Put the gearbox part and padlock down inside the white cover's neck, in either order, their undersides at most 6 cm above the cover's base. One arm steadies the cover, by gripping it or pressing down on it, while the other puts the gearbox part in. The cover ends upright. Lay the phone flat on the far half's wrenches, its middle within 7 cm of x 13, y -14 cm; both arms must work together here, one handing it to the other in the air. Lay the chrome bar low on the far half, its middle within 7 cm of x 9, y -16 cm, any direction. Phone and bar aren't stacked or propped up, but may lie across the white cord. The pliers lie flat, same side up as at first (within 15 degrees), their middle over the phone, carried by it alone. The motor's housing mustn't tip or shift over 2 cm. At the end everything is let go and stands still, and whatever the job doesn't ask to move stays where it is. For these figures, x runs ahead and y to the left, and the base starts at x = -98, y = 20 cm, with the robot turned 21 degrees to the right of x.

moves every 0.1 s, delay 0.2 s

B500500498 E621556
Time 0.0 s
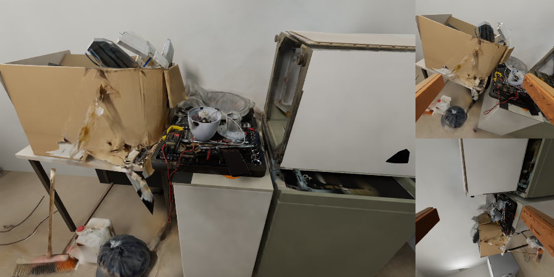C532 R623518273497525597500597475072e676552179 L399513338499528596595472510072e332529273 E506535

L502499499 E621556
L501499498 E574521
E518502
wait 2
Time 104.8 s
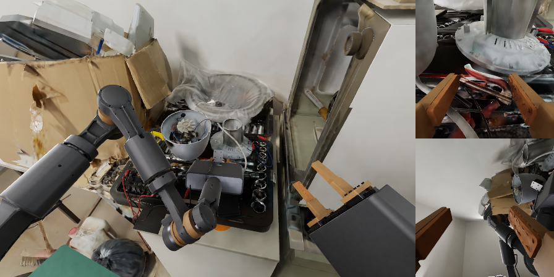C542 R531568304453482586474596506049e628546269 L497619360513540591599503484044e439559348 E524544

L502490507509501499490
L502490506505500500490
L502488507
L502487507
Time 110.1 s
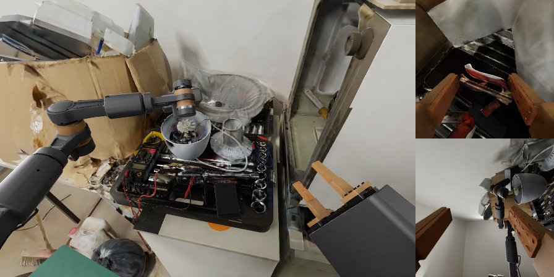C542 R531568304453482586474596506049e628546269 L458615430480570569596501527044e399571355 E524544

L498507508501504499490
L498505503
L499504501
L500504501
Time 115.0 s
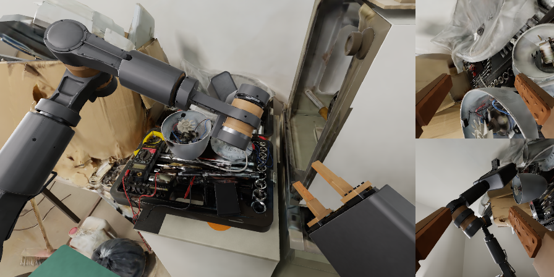C542 R531568304453482586474596506049e628546269 L499584379483559579538578450057e437526342 E524544

hold
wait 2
L501503497499500501500e502503501
L502510491494501503500e503512504
L502519484487503506500e502524508
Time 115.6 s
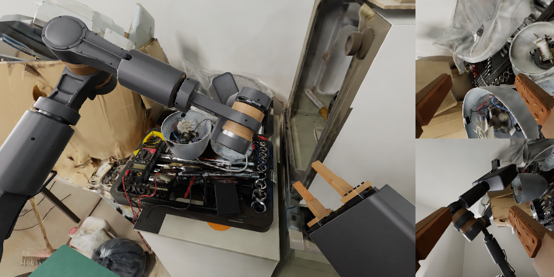C542 R531568304453482586474596506049e628546269 L499584379484559579536578449057e438527342 E524544

L502527476482505508500e503534510
L501533470477507509500e504542510
L498536467474509510500e503548509
L495537465471509510500e503552507
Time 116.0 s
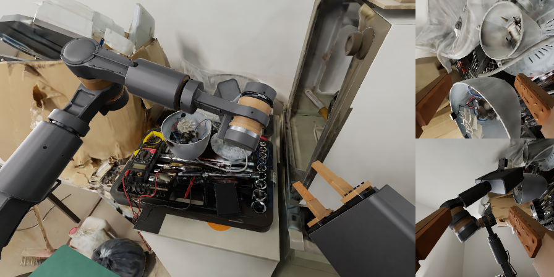C542 R531568304453482586474596506049e628546269 L500594369481575563522566428057e439539345 E524544

L492536465470510509500e502551504
L490532467471510508500e500548502
L490526472475509506500e500541499
L492520478480507503500e499532498
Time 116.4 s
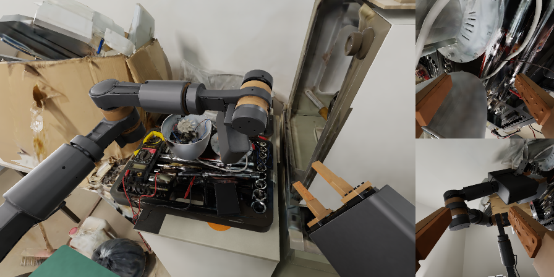C542 R531568304453482586474596506049e628546269 L496609355476593529502530405057e439558347 E524544

L495512487488504502500e499519499
L499505495496501501500e500507499
hold
hold
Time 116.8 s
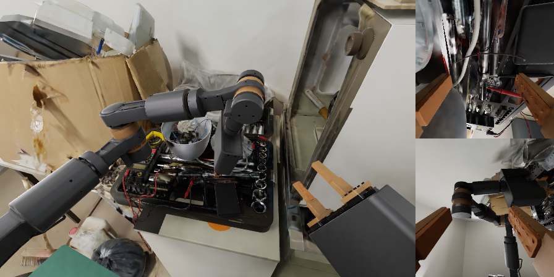C542 R531568304453482586474596506049e628546269 L494615349474596512495511401057e439569347 E524544

hold
hold
L497506500500500500464
L494511501500500500464
L495508501500500500473
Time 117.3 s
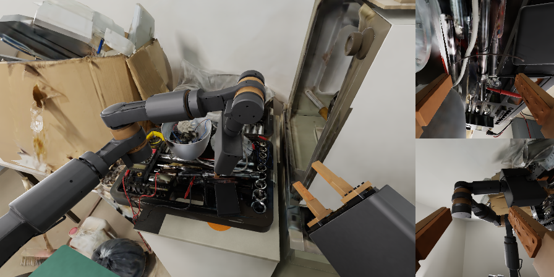C542 R531568304453482586474596506049e628546269 L494615348474596511495510401048e439570347 E524544

L496508501500500500485
L495511501500500500495
L496508500
L498508501
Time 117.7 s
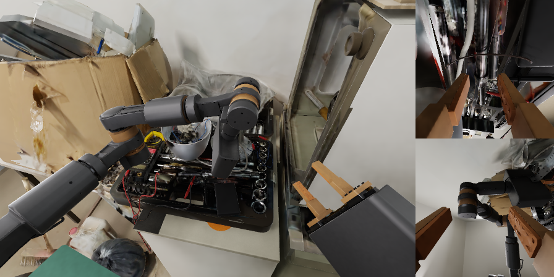C542 R531568304453482586474596506049e628546269 L492619349474596511495510401024e437572347 E524544

L498512501
L498512501
L500510502
L500508503
